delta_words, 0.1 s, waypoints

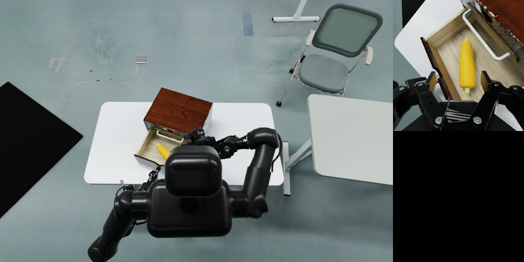R -104 1102 477, -63 72 30, 70 36 61, 73. L -219 1246 417, 34 25 91, 9 -97 23, 0. Camera 1313, 0 88 47, 100 0 0

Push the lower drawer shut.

R right 36 up 13 away 1 tipaway 1 cw 1 open 7 L right 8 up 1 away 23 tipaway 1
